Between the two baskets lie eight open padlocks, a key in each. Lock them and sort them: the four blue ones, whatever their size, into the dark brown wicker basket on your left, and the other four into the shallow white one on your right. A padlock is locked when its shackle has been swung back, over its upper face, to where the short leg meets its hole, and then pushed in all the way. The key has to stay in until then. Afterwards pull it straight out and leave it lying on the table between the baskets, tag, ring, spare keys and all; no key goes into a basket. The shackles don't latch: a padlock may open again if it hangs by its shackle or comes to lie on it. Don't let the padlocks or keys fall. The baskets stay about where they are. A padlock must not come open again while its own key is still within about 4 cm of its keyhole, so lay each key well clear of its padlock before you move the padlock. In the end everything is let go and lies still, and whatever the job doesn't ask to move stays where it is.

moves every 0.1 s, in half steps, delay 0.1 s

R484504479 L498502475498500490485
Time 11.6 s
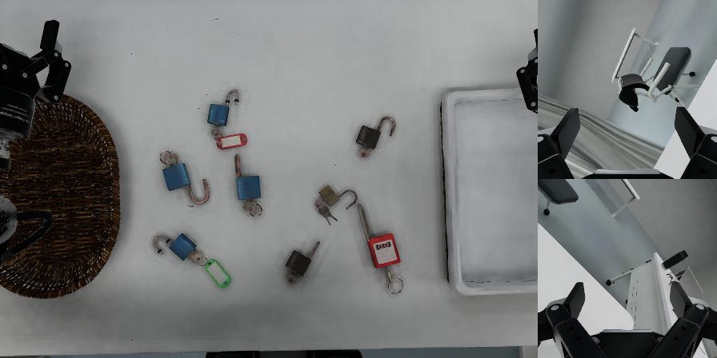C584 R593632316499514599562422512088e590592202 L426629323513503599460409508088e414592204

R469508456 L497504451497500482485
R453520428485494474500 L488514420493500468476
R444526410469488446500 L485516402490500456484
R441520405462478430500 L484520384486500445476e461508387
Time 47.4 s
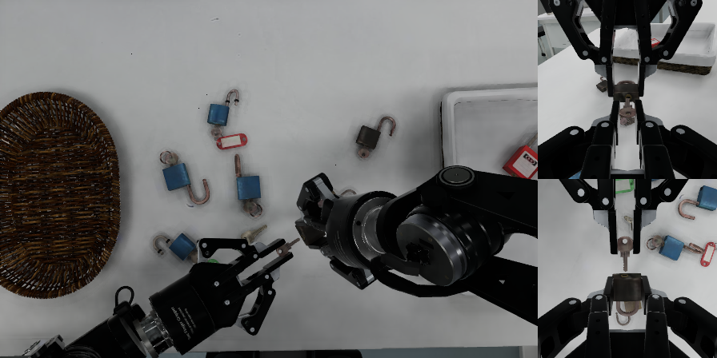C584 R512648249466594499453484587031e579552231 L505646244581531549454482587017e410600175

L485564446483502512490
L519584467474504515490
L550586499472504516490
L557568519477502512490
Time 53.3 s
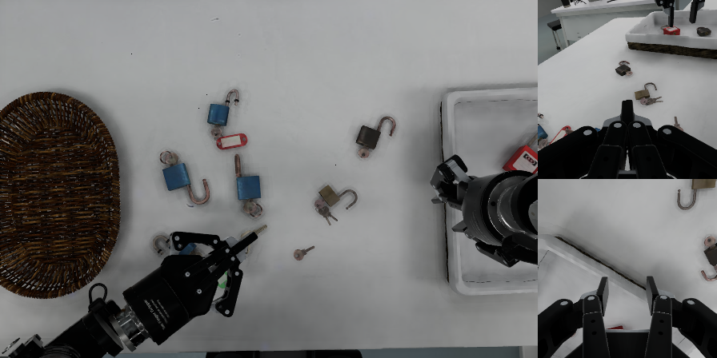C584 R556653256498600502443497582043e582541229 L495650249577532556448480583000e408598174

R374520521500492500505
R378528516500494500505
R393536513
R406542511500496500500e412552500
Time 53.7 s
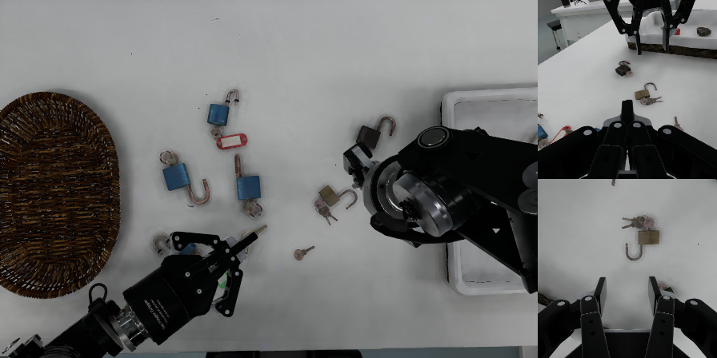C584 R531657261498600503440496580047e565548234 L495650249577532556448480583000e408598174

R445548504e437550495
R477552499
R498534499
R501514496
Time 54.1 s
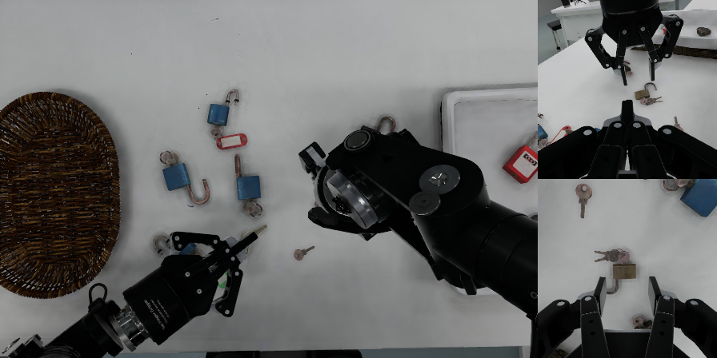C584 R521666263498600503439496579047e554557233 L495650249577532556448480583000e408598174

R503502500
R504502501
R504502501
hold
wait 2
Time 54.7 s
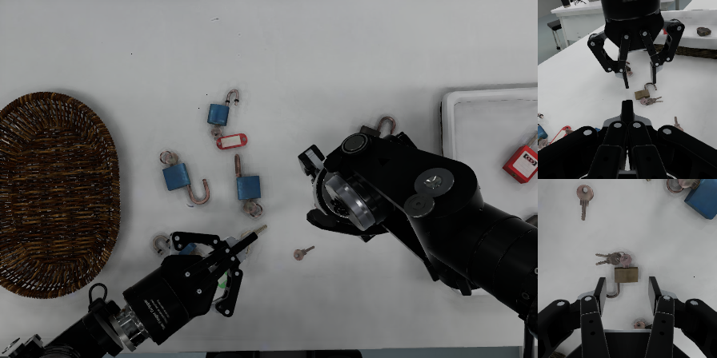C584 R521667262498600503439497579047e553559233 L495650249577532556448480583000e408598174

hold
R500518503
R500536503
R498538496
R498532493
R495520493
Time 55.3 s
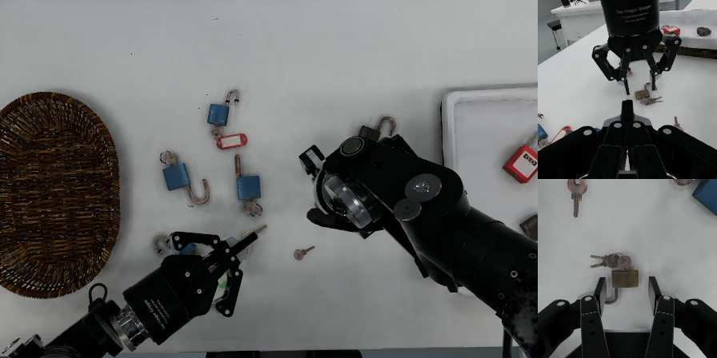C584 R522673263499600504439496579047e552565231 L495650249577532556448480583000e408598174

R498514493
R497506497499500502460
R497502497497500500460
R497500497497500500466
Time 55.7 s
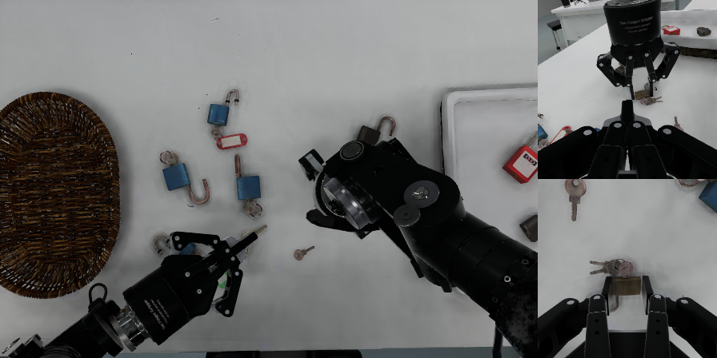C584 R522675263498600503439496579031e553569230 L495650249577532556448480583000e408598174

R498502496499500502471
R500500497500500500471
R500500497500500500471
hold
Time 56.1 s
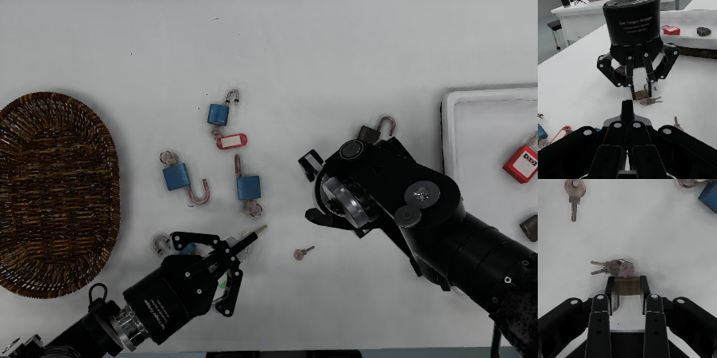C584 R521675263498600503439497579029e554570230 L495650249577532556448480583000e408598174

hold
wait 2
R500474500500498500490
R500448500500496500490
R500440510503454505490
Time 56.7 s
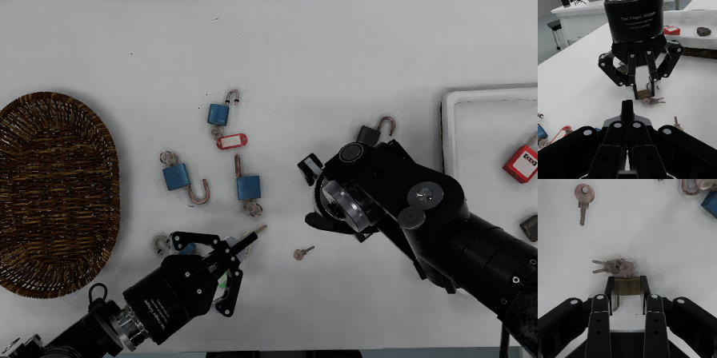C584 R521673261498600502437497578029e555567231 L495650249577532556448480583000e408598174

R500448510505414507490
R504456508508404506490
R499460504509404508490
R498466499512404507490
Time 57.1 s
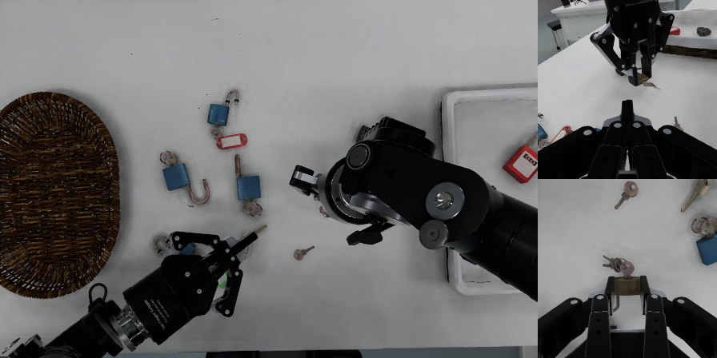C584 R521663261491600502404491527029e558556234 L495650249577532556448480583000e408598174

R494468498512404507490
R492470494512404507490
R492472494515406510490
R492474488518406510490e523478501
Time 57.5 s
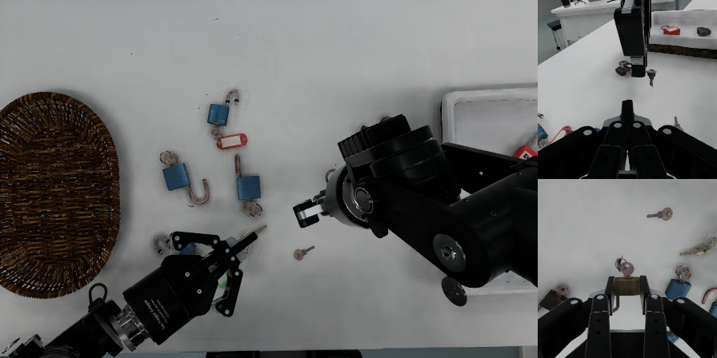C584 R520657260483599502412486454029e558548235 L495650249577532556448480583000e408598174

R490476487519406508490e523480501
R483478483520406511490
R484480482522408511490
R485482480525406510490 L485484496500504500500
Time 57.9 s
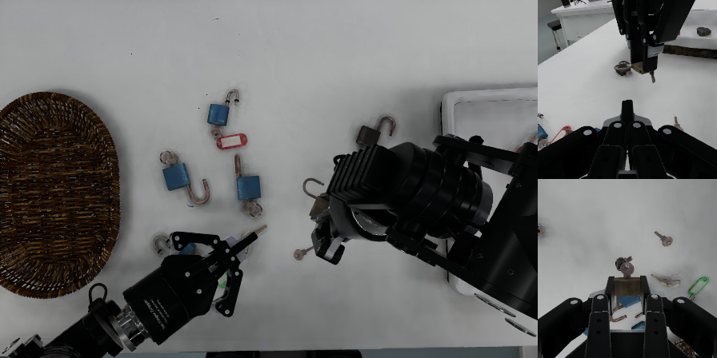C584 R518654256475597502466493406029e560543235 L495650249577532556448480583000e407598174

R485480477526406509490e504478498 L474470491498510499500
R480478473528408507490e505478497 L496486505498512499500
R477476471528414510490 L528508520498510499500
R487486484516452506490 L529506516
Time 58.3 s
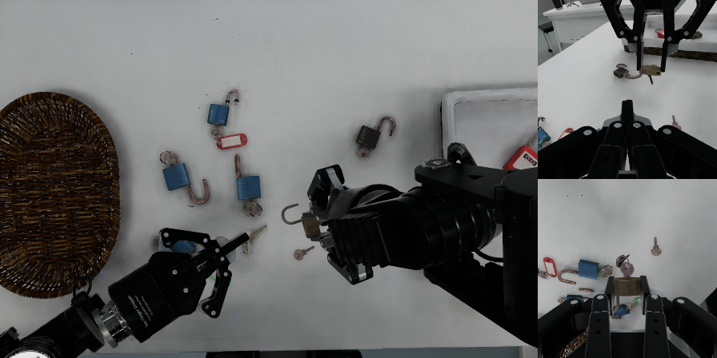C584 R515651252468595501528510405029e560539234 L493647248580532551452481586000e404595175

R497494497503490503490 L515498504
R499498504 L504500498
R501500506 L503502497
L503502497
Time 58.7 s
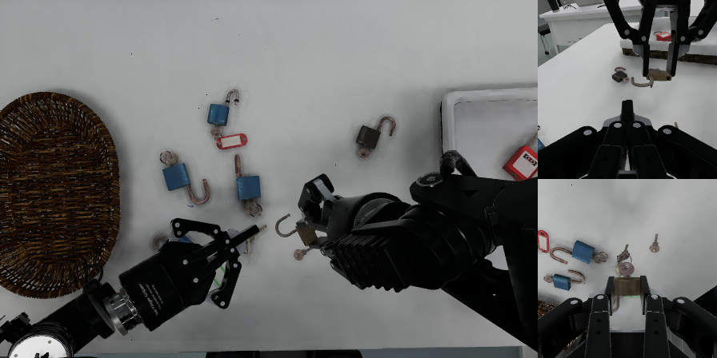C584 R513649250465594500547518413029e560536234 L496648251581532550454482587000e407597178

L504500495
hold
hold
hold
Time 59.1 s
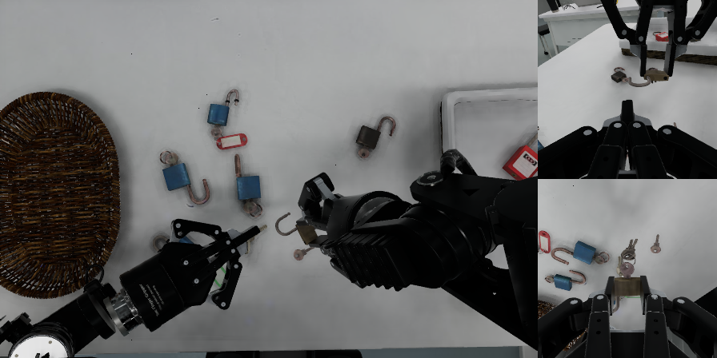C584 R513649250465594501547518413029e560536234 L496648251581532549454482587000e407597178

hold
hold
hold
hold
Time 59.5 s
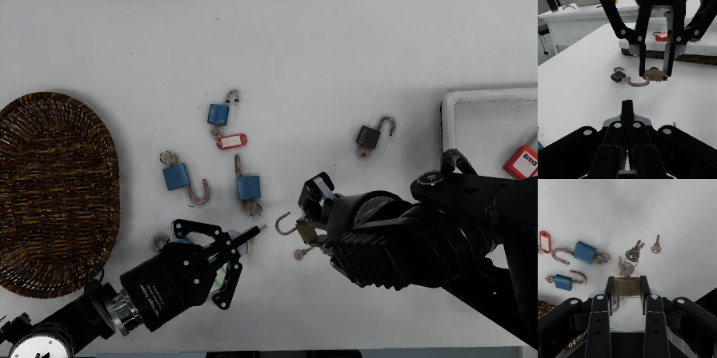C584 R513649251465594501547518413029e560536234 L496648251581532549454482587000e407597178

hold
hold
hold
hold
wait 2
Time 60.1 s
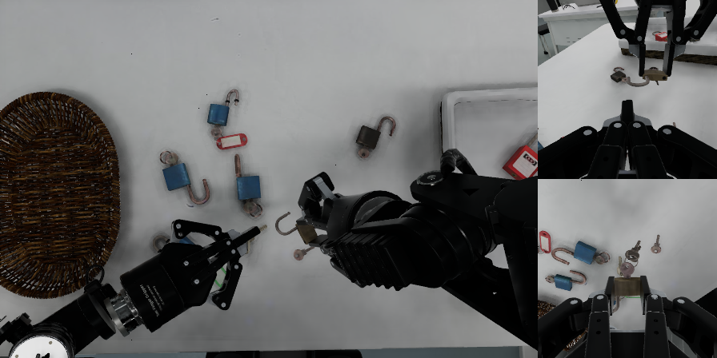C584 R513649250465594501547518413029e560536234 L496648250581532549454482587000e407597178

hold
hold
hold
hold
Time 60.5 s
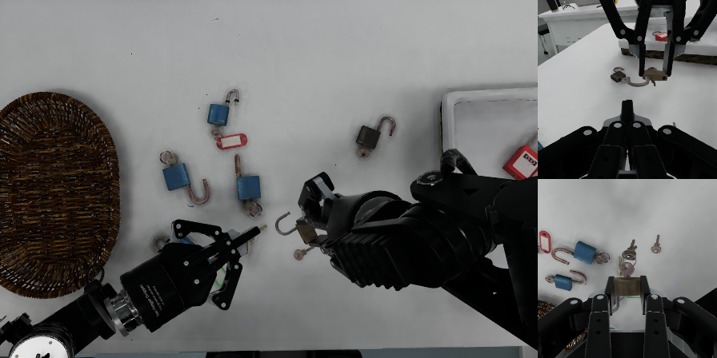C584 R513649250465594501547518413029e560536234 L496648250581532549454482587000e407597178

hold
hold
hold
hold
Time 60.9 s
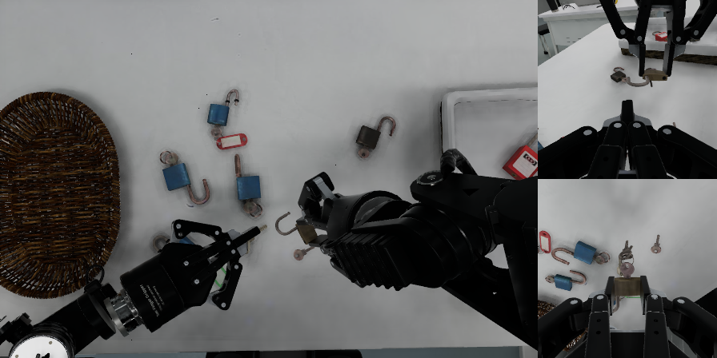C584 R513649250465594501547518413029e560536234 L496648250581532549454482587000e407597178

hold
hold
hold
hold
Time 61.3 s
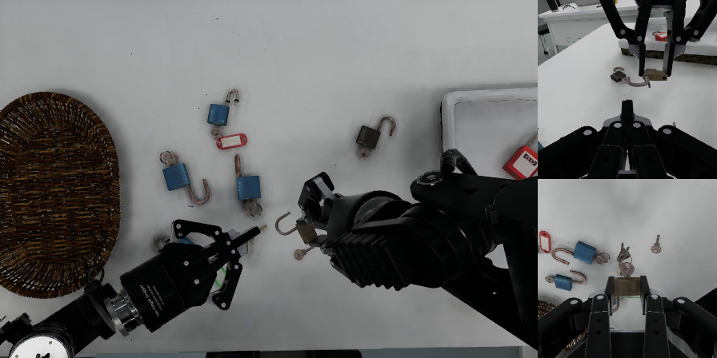C584 R513649250465594501547518413029e560536234 L496648250581532549454482587000e407597178

hold
hold
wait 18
L520508514
L541516526
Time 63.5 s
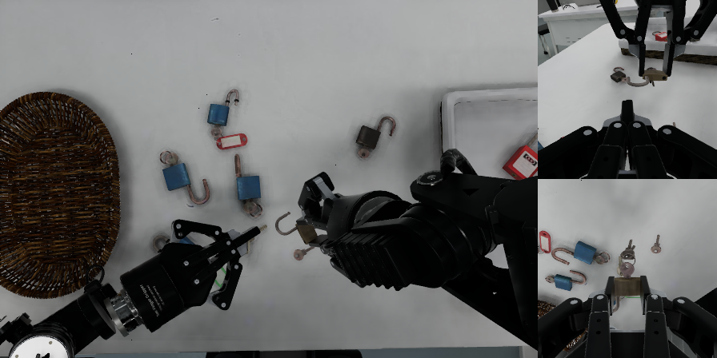C584 R513649251465594501547518413029e560536234 L496648250581532549454482587000e407597178

L539506525
L526498519
L518480510
L517462504
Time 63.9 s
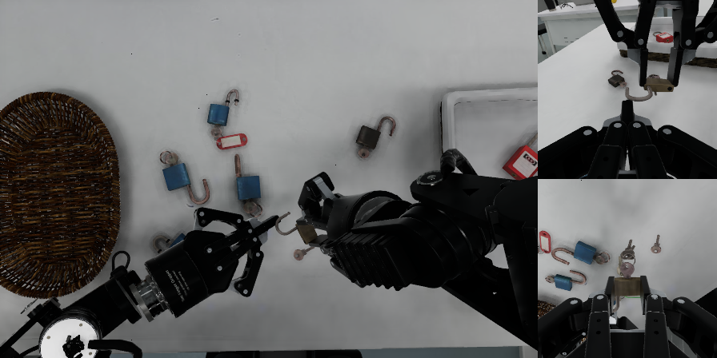C584 R513649251465594501547518413029e560536234 L503650254581532549454483587000e412601182

L517454501
L514454501
L513474490
L514492480
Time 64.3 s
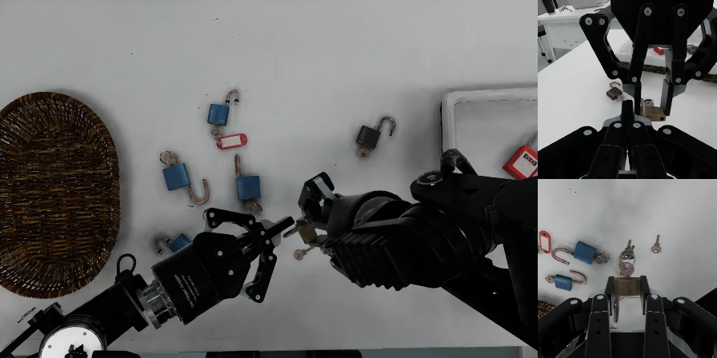C584 R513649250465594501547518413029e560536234 L507643253581532549455483587000e411600182

L515508469
L519510464
L514514467
L509518474
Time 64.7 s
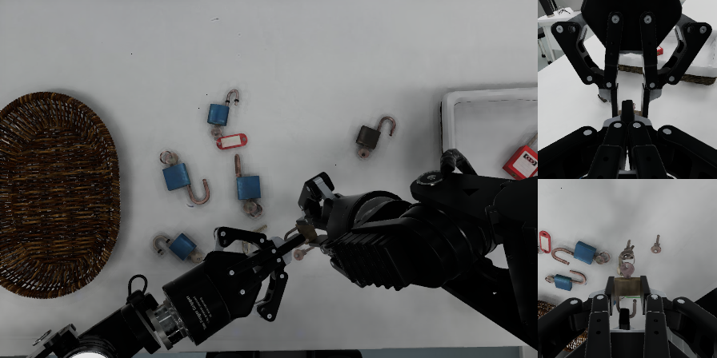C584 R513649250465594501547518413029e560536234 L511643247581532549454482587000e412601179

L501518486
L495518496
L494510501
L497506500
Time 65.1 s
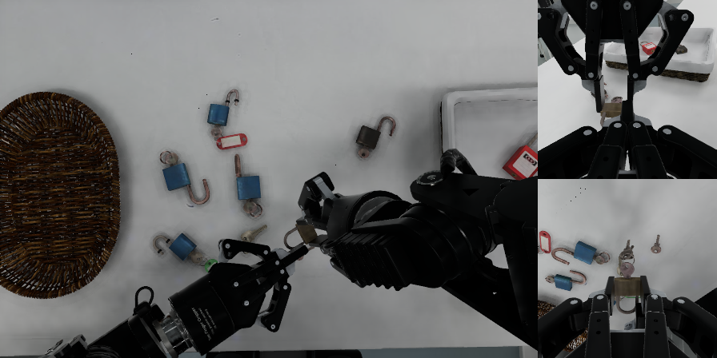C584 R513649251465594501547518413029e560536234 L511646244582531549454482587000e413602177

L493496499
L487484497
L472482500
L460488501
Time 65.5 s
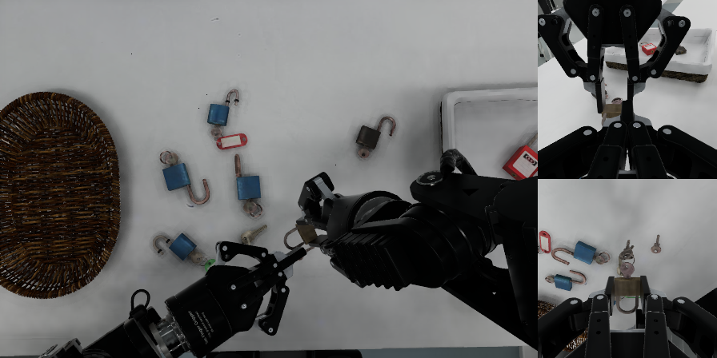C584 R513649250465594501547518413029e560536234 L510644244581531549454483587000e411601176

L465508505
L475522505
L491520511
L505514512
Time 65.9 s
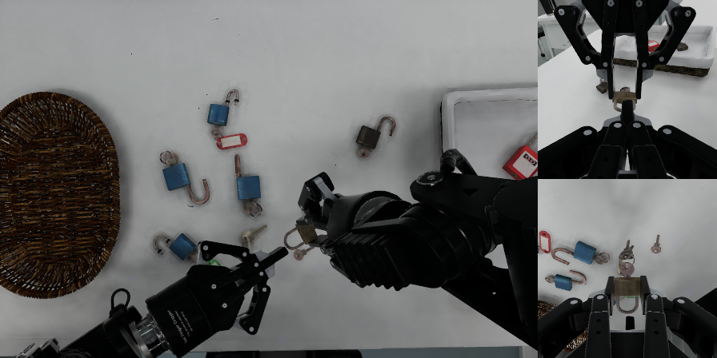C584 R513649250465594501547518413029e560536234 L505645244581531549454482587000e408599175

L513508513
L514510511
L508506509
R497498497 L502502504
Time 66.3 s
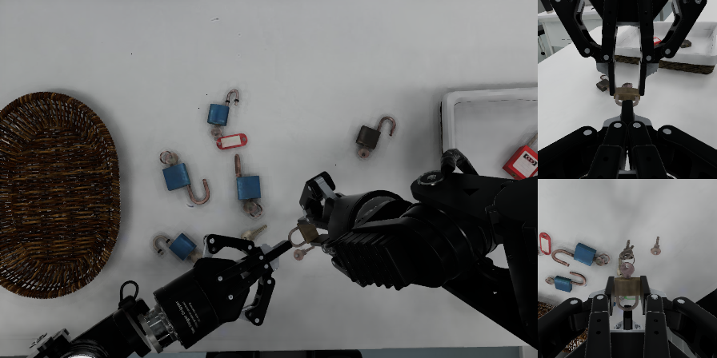C584 R514649251466594501547518413029e560536234 L507648246581532549454483587000e411600177

R495498496 L484498494
R495498496 L470496486
L461492481
L461486481
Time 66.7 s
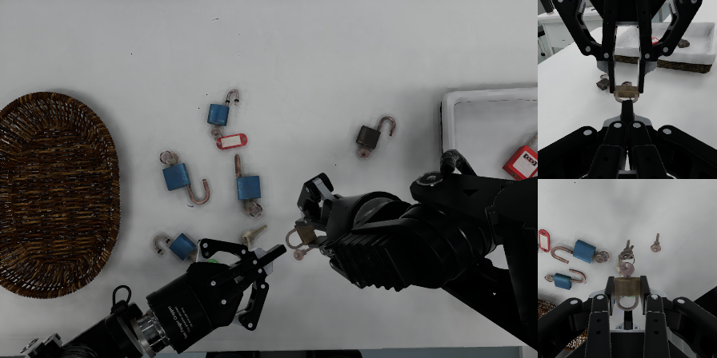C584 R513649250464593501547518413029e560536234 L504647244581531549454482587000e409599175

L475492490
L488500498
L496500502
L496498502
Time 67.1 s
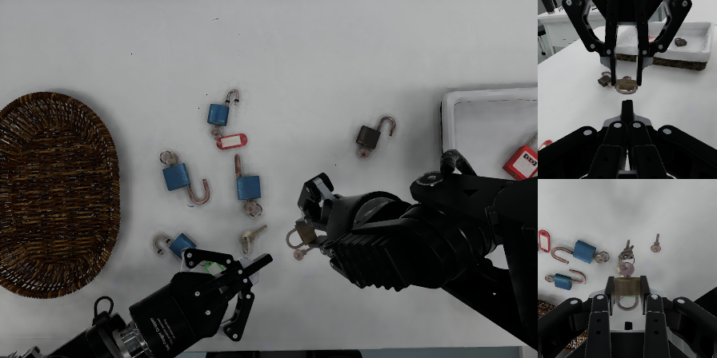C584 R513649250465594501547518413029e560536234 L500645242581532549454482587000e405596173

L496498502
L497500503
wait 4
R500500500487534500490 L506496502500500500514
R500500500474568500490 L511496506500500500512
R497500497466588500490 L511496506500500500520
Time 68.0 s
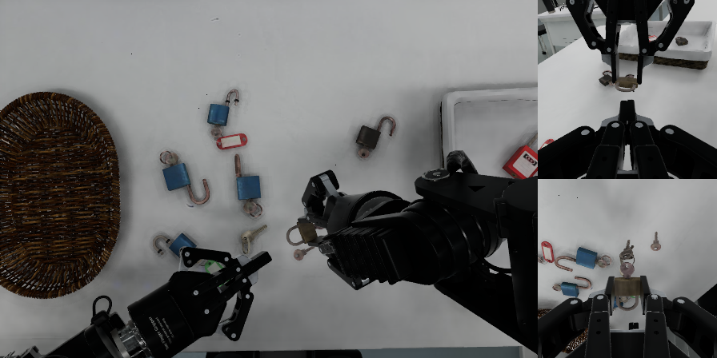C584 R514649250465594501530512405029e561537234 L500645242581532549454482587007e405596173

R498500499463602501490 L506498502500500500513
R500502500462608502490e554540498 L503498500500500500519
R501502498460608501490e556546495 L504498498500500500513
R503504497459608503490 L501500498500500500519
